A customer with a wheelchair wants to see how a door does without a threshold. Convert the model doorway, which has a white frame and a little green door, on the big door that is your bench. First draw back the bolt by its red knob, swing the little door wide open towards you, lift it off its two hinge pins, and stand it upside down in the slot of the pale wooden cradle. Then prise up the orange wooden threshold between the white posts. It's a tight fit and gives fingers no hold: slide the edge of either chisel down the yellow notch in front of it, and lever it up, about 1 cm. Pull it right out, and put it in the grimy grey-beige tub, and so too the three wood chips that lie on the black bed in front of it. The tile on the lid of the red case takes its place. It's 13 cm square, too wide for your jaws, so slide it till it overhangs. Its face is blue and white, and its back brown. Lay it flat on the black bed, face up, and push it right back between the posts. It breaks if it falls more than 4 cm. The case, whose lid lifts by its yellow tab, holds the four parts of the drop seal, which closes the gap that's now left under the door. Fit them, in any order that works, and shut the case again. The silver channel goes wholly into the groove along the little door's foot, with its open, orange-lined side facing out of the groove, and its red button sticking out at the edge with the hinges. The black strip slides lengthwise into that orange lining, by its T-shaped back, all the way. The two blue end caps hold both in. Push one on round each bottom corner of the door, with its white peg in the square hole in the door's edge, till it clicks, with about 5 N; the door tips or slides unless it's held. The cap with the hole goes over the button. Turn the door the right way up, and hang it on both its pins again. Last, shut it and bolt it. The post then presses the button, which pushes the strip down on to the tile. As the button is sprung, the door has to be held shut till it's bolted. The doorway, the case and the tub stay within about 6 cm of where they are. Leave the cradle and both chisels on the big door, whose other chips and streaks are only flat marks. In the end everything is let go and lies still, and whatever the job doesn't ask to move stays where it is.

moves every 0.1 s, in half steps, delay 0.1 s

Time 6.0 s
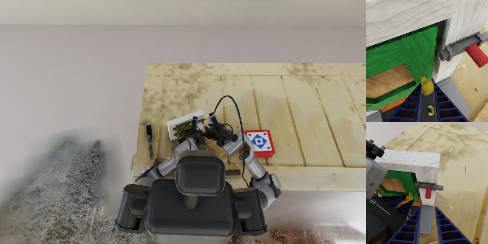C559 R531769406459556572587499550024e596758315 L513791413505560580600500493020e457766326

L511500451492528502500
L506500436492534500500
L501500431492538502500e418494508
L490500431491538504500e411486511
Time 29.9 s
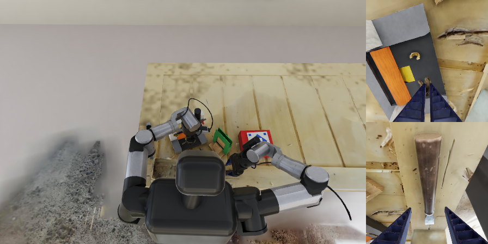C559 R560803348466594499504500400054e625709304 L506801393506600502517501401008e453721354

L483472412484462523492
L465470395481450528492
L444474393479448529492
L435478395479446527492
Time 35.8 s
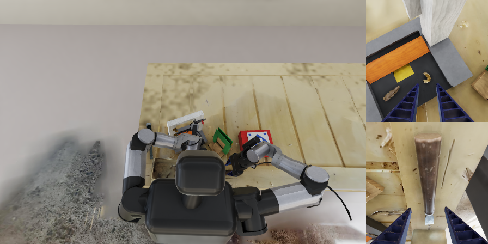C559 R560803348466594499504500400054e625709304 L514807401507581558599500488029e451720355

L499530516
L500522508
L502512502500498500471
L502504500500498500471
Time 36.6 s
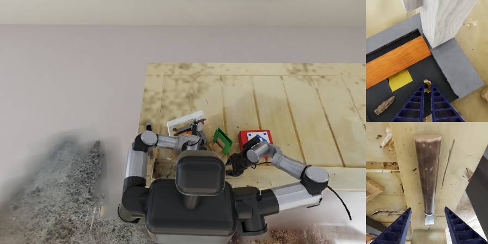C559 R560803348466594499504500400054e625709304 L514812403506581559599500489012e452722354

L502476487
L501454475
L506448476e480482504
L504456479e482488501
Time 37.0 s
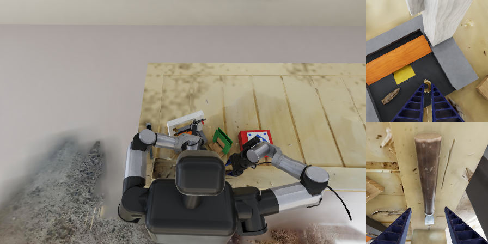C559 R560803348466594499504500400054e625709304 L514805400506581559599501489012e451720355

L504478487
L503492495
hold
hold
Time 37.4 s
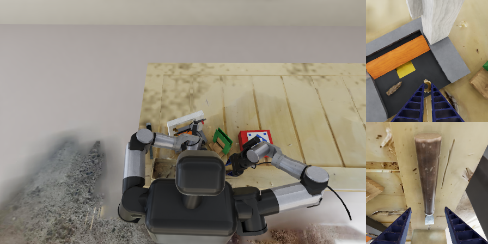C559 R560803348466594499504500400054e625709304 L514802398506581558599500489012e449718355

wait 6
L479492476490504502490
L458484453479508506490
L433474429467512508490
L420468412459516510490
L411466407457516510490
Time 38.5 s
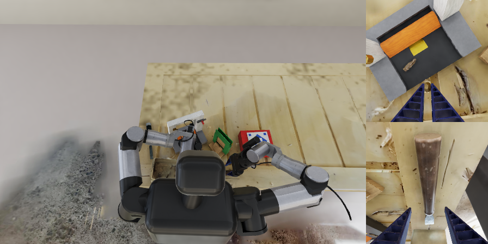C559 R560803348466594499504500400054e625709304 L500798384504593537598503481012e437712354

L413468407457516510490e423484480
L408478406456516513490e428498477
L407488402453514511490
L410494405457514510490
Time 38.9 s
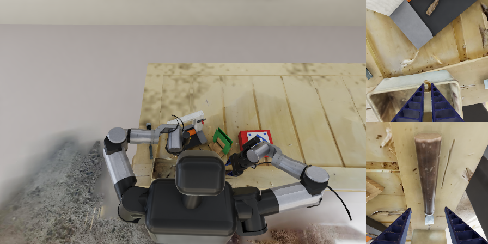C559 R560803348466594499504500400054e625709304 L481793363498600504595503468012e422708350

L413498409460514512490
L430504424465512511490
L444506442473508509490e475518487
L464526462483504505490e486528491
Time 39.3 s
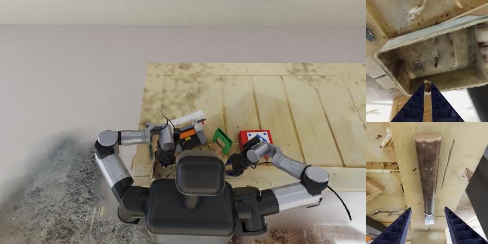C559 R560803348466594499504500400054e625709304 L468793349491598482592501460012e415709347

L482544479490502502490
L492570491
L497586494
L499574494
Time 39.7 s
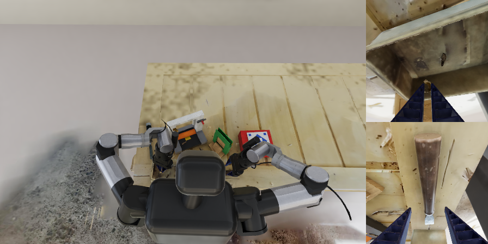C559 R560803348466594499504500400054e625709304 L464805345489597477591500459012e415716346

L499554496
L500528500500500500518
L498510498500500500518
L500502500500500500515
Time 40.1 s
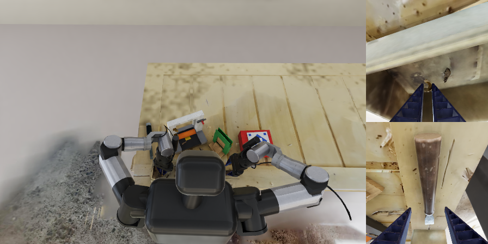C559 R560803348466594499504500400054e625709304 L464812345489597477591501459027e416720346

hold
hold
hold
hold
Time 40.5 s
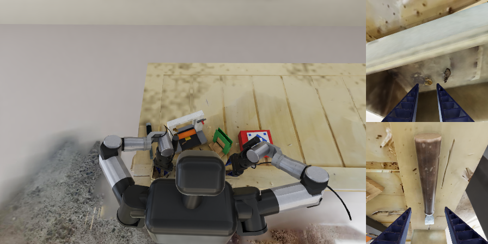C559 R560803348466594499504500400054e625709304 L464812345489597476591501459029e415719346

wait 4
L500474500
L500444500
L501422504
L503418504
L509436513502506500500
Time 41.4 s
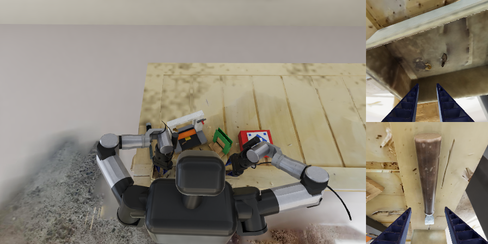C559 R560803348466594499504500400054e625709304 L464799344489596476591500459029e415714347

L514456520504510499500
L539476543506526499500
L562488567508542498500
L580494586512550498500
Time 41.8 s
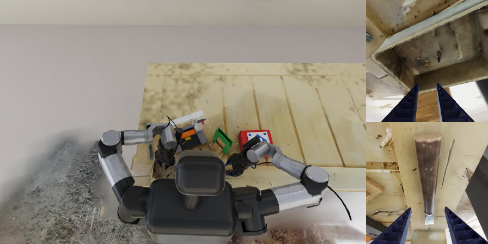C559 R560803348466594499504500400054e625709304 L469793351486597480584501446029e421711349

L584496596514554499500
L584502598514556499500
L582506598513556502500
L575514602513556502500
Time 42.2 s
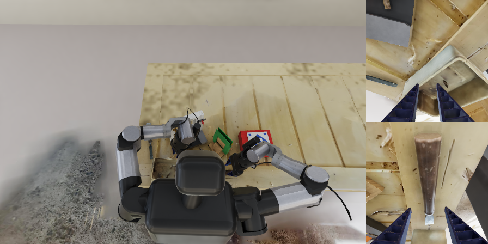C559 R560803348466594499504500400054e625709304 L489794372482598497550507414029e443712355

L569518605512556498500
L540522598509548494500
L519524588507540493500
L498520564505526493500
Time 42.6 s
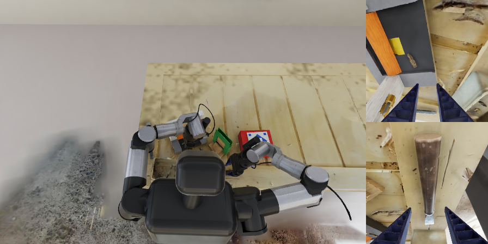C559 R560803348466594499504500400054e625709304 L499799392487599510514512402029e455714355

L494516540503516493500
L492506522501508496500
L497502507
hold
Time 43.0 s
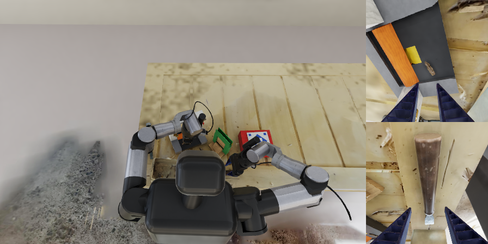C559 R560803348466594499504500400054e625709304 L498801397491599512507513401029e455716355

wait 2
L500518502500500500509
L500536502500500500509
L496548501498500500505
L496546501
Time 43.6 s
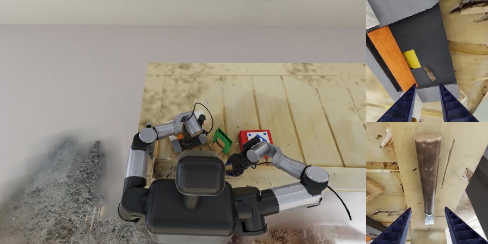C559 R560803348466594499504500400054e625709304 L498805397491599512507513401037e455718355

L496536501
L498524500
L498512500500500500462
L498504500500500500462
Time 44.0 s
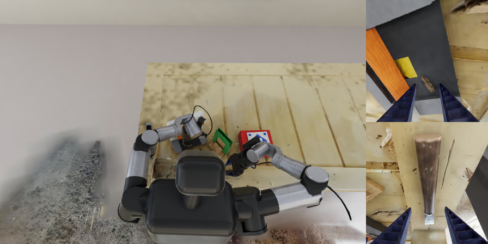C559 R560803348466594499504500400054e625709304 L498812397491599511508512401024e457722354

L500500500500500500476
L500500500500500500489
L500500500500500500489
L500500500500500502489
L500472500
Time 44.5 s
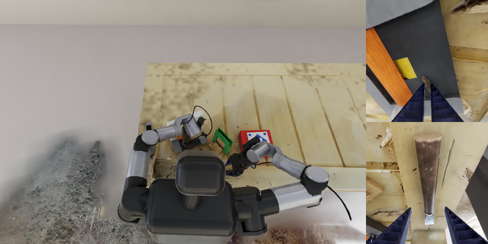C559 R560803348466594499504500400054e625709304 L498812397491599511508512401011e456721354

L500444500
L502438502
L504448499
L502470500
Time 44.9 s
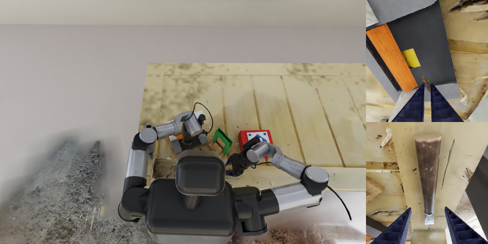C559 R560803348466594499504500400054e625709304 L498802397490599511507512401011e455717355

L500488502e494504499
Le494508499
L501500496
hold
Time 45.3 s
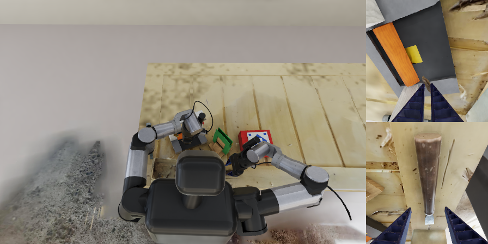C559 R560803348466594499504500400054e625709304 L498801397490599512508512401011e455717355

hold
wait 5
L508494476502488502490
L515488452502474502490
L501478422500462500490
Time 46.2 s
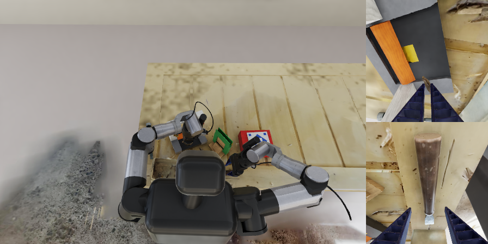C559 R560803348466594499504500400054e625709304 L499800394489599511515513402011e453716355

L482472406497452496490
L461474395496446491490
L452480389495444487490
L447488386496442489490
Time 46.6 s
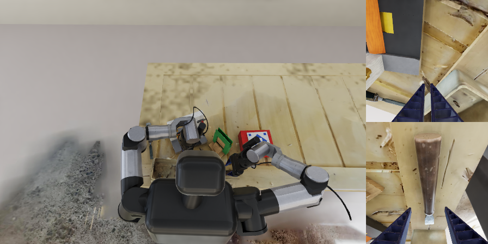C559 R560803348466594499504500400054e625709304 L492794372491599505557509419011e440714354

L453494383496442489490
L461500394496450491490
L467504405498456490490
L476506427498466492490
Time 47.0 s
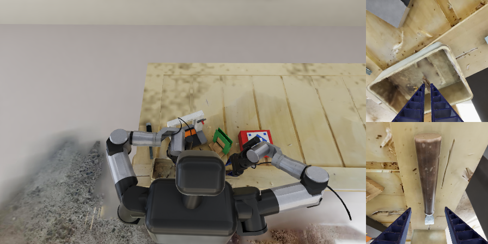C559 R560803348466594499504500400054e625709304 L483793351497600501586503448011e425714351

L479508447497476494490
L490530471499486496490
L495552485
L496570489
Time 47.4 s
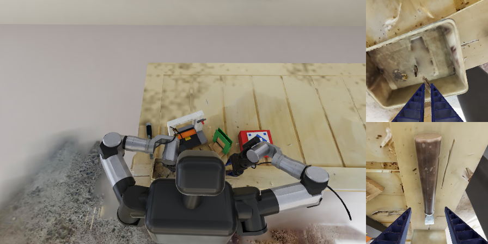C559 R560803348466594499504500400054e625709304 L481799344500600501591501459011e419718348

L499578494
L497564496e500550490
L499548496e500540490
L499524496498498498520
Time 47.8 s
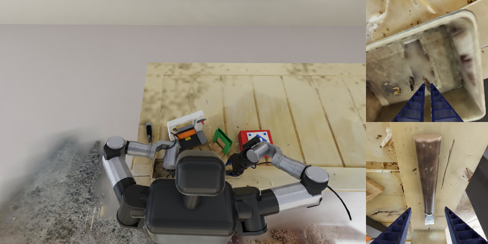C559 R560803348466594499504500400054e625709304 L480811344500600501591501459011e419725347

L500510498498500498520
L500502500500500500515
hold
hold
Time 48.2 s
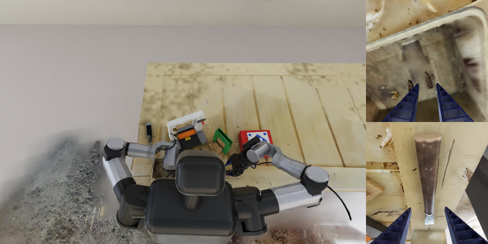C559 R560803348466594499504500400054e625709304 L480812344500600500591500459029e419727346

hold
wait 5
R489524498499500496500 L500474498
R479548496500500490500 L500446500
R474556493501500494500 L501426506
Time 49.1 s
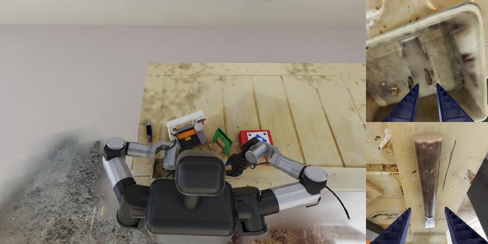C559 R559809348470595499504500400054e625713305 L480807343500600499591500459029e418724347

R476552494 L501422504
R487542496 L503438504
R491530498 L503454506
R498514500498500498460 L500476502
